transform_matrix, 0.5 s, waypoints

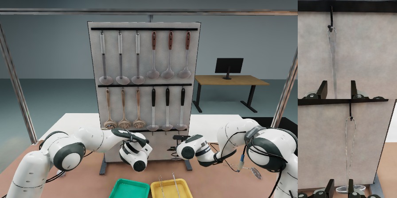R 606 -209 246, 82 -2 -57, -3 -100 -1, 25. L 640 74 228, 93 4 -36, 5 -100 1, 37. Camera -394 -2 1057, 92 1 -38, 2 -100 0
right matrix: 0.570 -0.029 0.821 0.606 -0.024 -1.000 -0.018 -0.209 0.821 -0.009 -0.571 0.246; gripper: 0.025
left matrix: 0.356 0.050 0.933 0.640 0.025 -0.999 0.044 0.074 0.934 0.008 -0.357 0.228; gripper: 0.037

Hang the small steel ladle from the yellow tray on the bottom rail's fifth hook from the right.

right matrix: 0.699 0.009 0.715 0.558 0.015 -1.000 -0.002 -0.212 0.715 0.012 -0.699 0.235
left matrix: 0.442 0.098 0.892 0.581 -0.059 -0.989 0.138 0.106 0.895 -0.113 -0.431 0.261; gripper: 0.038
